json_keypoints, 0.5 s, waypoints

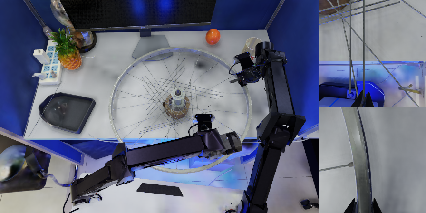R 531 -302 71, 26 13 -96, 44 -90 0, 13. L 242 -128 95, 43 4 -90, 11 -99 1, 1. Camera 12 -14 886, 40 7 -91, 11 -99 -2
{"right": {"points": [500.3, -317.3, 185.8, 523.8, -287.2, 70.9, 538.0, -316.7, 70.7]}, "left": {"points": [190.7, -132.2, 203.8, 243.1, -138.1, 95.6, 240.8, -117.6, 95.3]}}

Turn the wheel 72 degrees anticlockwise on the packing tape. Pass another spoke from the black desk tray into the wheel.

{"right": {"points": [500.4, -317.3, 185.8, 526.8, -292.9, 70.9, 535.5, -310.9, 70.8]}, "left": {"points": [205.4, -130.9, 188.7, 261.6, -133.6, 82.2, 259.4, -113.7, 82.5]}}
